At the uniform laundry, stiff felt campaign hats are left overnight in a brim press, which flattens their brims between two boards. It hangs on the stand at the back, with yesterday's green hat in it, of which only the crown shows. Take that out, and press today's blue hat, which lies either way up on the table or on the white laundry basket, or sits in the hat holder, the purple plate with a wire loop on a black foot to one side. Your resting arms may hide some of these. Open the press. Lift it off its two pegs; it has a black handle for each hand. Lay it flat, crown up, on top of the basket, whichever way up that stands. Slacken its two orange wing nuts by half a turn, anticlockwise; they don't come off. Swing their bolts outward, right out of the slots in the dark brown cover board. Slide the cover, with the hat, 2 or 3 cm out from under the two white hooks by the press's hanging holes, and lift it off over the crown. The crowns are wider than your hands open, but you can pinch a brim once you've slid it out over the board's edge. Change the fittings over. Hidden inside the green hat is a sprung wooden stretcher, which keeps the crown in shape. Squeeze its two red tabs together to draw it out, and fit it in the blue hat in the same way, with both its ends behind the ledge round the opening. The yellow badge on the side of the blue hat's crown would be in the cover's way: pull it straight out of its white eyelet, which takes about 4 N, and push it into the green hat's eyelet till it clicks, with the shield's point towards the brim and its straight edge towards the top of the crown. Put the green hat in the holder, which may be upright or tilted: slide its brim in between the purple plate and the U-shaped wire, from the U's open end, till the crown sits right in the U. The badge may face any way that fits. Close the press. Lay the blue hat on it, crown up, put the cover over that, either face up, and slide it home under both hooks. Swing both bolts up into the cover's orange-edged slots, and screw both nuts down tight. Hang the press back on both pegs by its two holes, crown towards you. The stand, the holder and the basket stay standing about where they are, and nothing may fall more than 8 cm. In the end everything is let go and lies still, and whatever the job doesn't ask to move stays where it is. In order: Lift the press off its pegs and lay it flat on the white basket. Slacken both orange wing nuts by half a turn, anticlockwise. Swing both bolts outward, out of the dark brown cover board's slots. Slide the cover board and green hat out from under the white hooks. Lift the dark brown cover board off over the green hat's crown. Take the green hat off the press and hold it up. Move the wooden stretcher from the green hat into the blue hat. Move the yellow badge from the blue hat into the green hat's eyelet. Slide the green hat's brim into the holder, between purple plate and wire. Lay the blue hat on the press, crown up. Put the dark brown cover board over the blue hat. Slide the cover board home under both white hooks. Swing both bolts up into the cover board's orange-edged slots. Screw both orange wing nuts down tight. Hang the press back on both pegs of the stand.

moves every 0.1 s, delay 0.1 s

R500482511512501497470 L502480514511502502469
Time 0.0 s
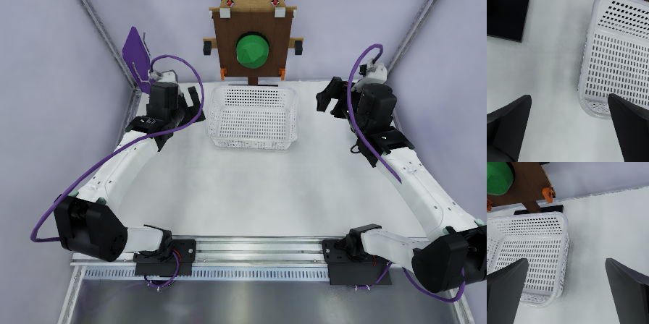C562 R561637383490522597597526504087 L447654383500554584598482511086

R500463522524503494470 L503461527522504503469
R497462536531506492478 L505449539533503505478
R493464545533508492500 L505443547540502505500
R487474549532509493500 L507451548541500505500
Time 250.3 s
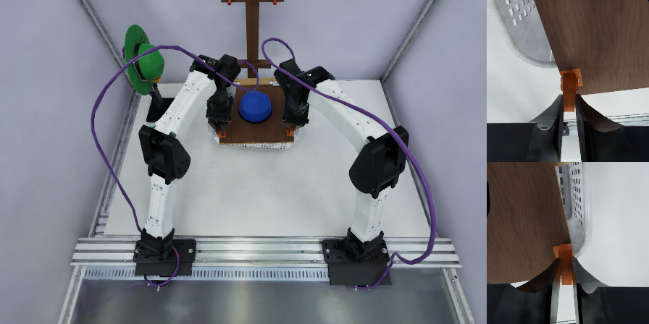C562 R535669378510591540598498481012 L473670375499599512598504480012

L505501501
L505501501
L505501501
L505501501
L505501501
L504501501
L504501501
L504501501
R498500500 L504501501
L504501501
R498500500 L503501501
L503501501
L502501501
L502501501
L502501501
L502501501
R499500501500500501539 L502501501501500499538
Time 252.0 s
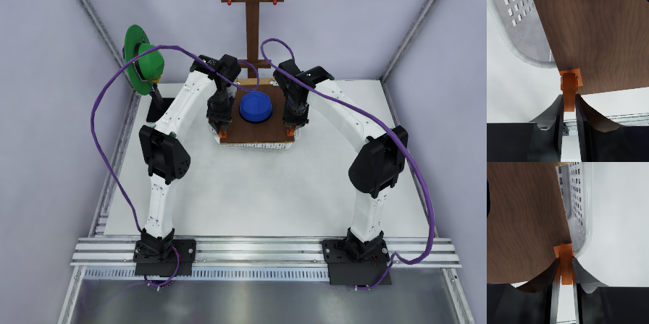C562 R535669378511591540598497481012 L474670375499599512598503479012

R499500501500500501539 L502501501501500499538
R500499502501500500530 L499501501500500500529
R504499503 L484501497498498506500
R505499504502502498500 L482501497498497506500
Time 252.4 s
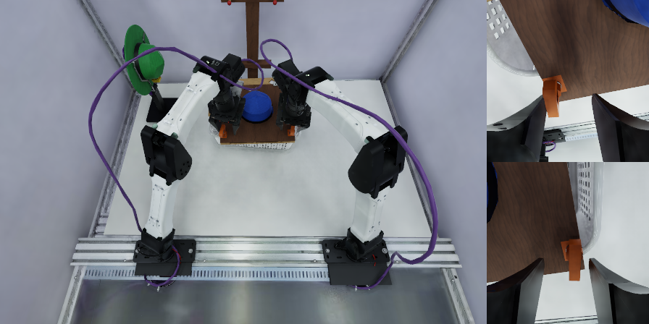C562 R533669377507592539599499483050 L479670376506599515597498476049

R505499504502502498500 L484501496498497506500
R506499503 L485501496497498506500
R506499503501502497500 L487500500499498504500
R507499502501501497500 L490499504501498503500
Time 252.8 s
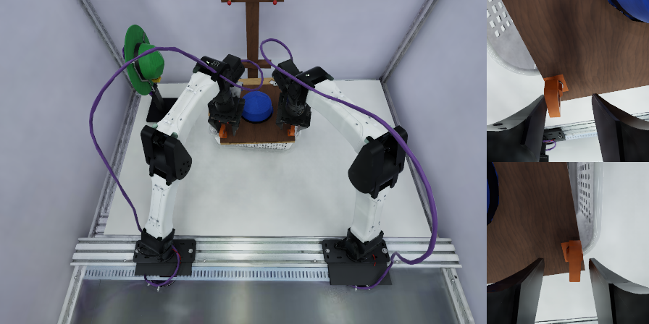C562 R533669378508592540598499483050 L478670375505599513597499477049

R506486504505499497500 L496494509510499500500
R504473505509497497500 L500488511517499498500
R510469521510490498500 L501481509524499496500
R516467535510484500500 L504464512531499493500
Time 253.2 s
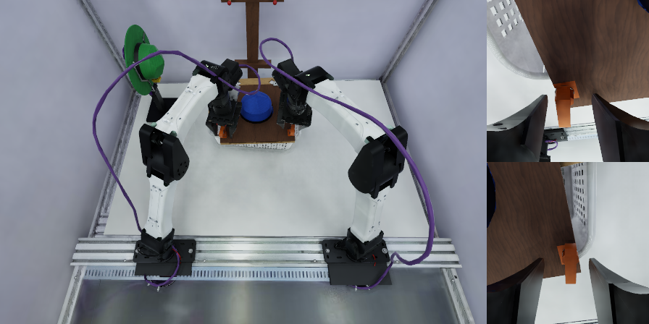C562 R534668379510590542598497483050 L475674375502599515598501478049

R524480537506482502500 L504455515535497492500
R530499534499483502500 L509453520536495490500
R525514523494486501500 L501461536529489491500
R514518516493487501500 L490468550521484491500
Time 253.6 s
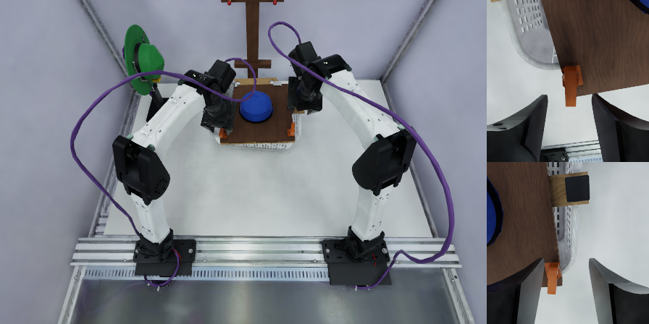C562 R543661389505587549600498493050 L474666375506592538598502480049

R502511508496490502500 L478484550510482495500
R496503503498493502500 L466497543502482499500
R495498501500495503500 L470505529499486501500
R495497502500497503500 L478507516498491502500
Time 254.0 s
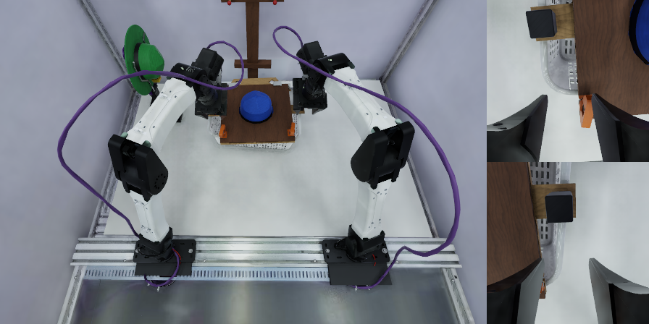C562 R547665392503589545600497499050 L467663387503589546600499495049

R496498501500497503500 L490499508500495501500
R496498501500497502500 L497492507503497500500
R497499501500498502500 L500488507504497499500
R497499501 L500489506504497499500
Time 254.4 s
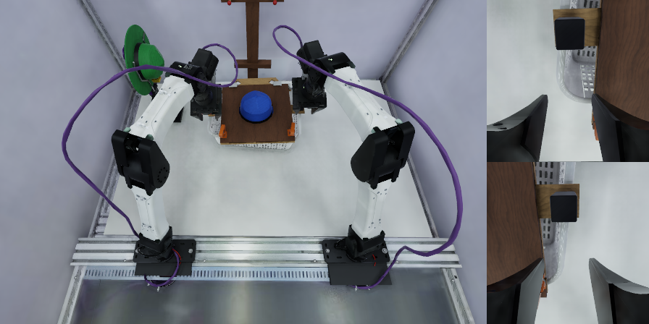C562 R546665392501589545600498500050 L463667389500591542600501499049

L500489506504498499500
L500490506504498500500
L500491506504498500500
L500493504503498500500
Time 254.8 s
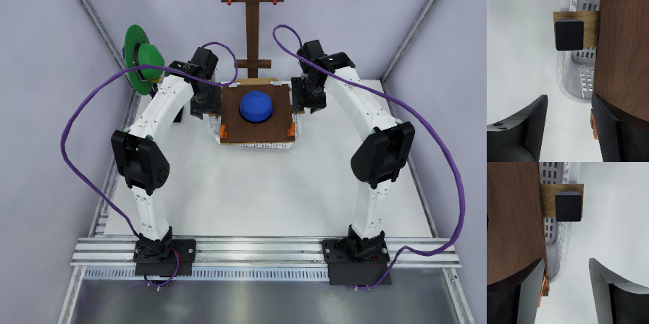C562 R545665392499589545600500502050 L463665390500590544600500500049

L500497502
hold
hold
hold
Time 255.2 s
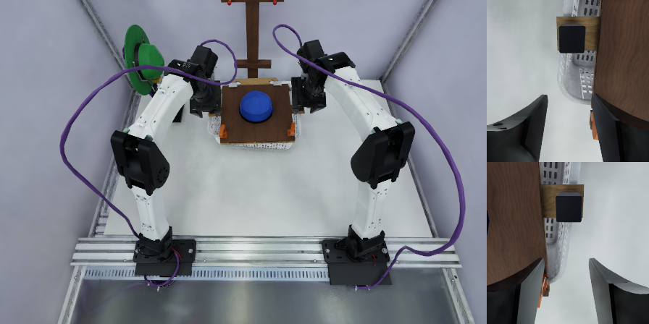C562 R545665392499589545600500502050 L463664390499589545600500502049

R501505510501501499500 L502504511502501500500
R501509520503501499500 L502510522503502501500
R502513527503501499500 L502515529503502501500
R503515527 L501521532
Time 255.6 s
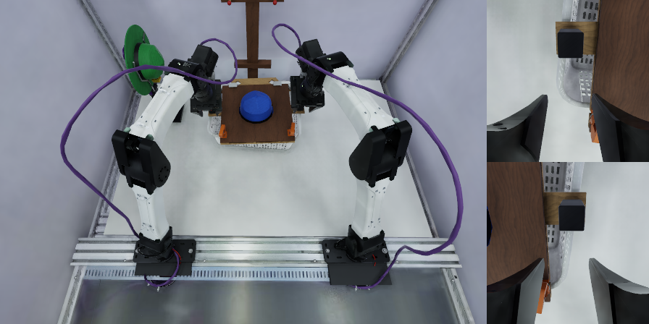C562 R544666395499589546600500502050 L464665393499589546600500502049

R505514526 L499521530
R505512525 L498517530
R504509522 L499512527
R503508518 L499510524
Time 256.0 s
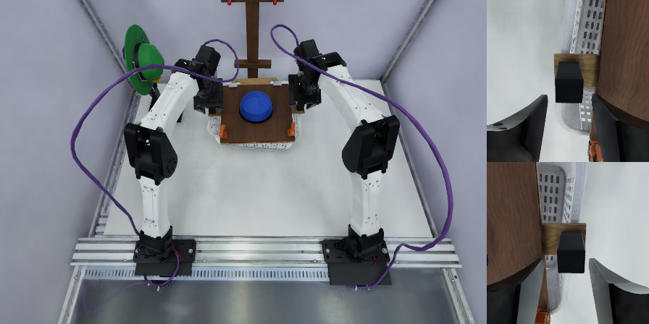C562 R544671403500588547600500501050 L464671401498589546600501503049

R503505511 L499507515
R503502504 L500504509
R503500499 L500502504
R503499498 L500501503
